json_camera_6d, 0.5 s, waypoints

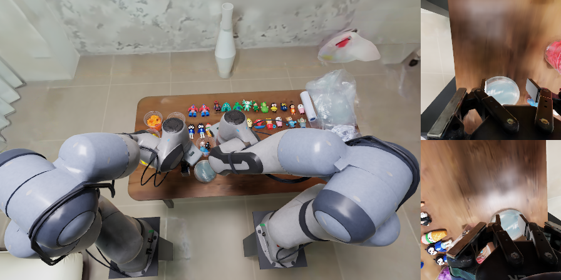R 52 96 1059, -7 50 86, -19 84 -50, 37. L -106 116 1067, 4 48 88, -10 -87 48, 73. Camera 1090, 0 -46 -89
{"right": {"position": [0.052, 0.096, 1.059], "rotation": [0.979, 0.199, -0.030, -0.187, 0.844, -0.502], "gripper": 0.037}, "left": {"position": [-0.106, 0.116, 1.067], "rotation": [-0.994, 0.108, -0.014, -0.102, -0.872, 0.479], "gripper": 0.073}}

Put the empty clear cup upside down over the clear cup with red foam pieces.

{"right": {"position": [0.047, 0.133, 1.109], "rotation": [0.997, -0.027, 0.067, 0.057, 0.867, -0.495], "gripper": 0.037}, "left": {"position": [-0.092, 0.137, 1.103], "rotation": [-0.998, 0.066, 0.009, -0.054, -0.870, 0.489], "gripper": 0.072}}
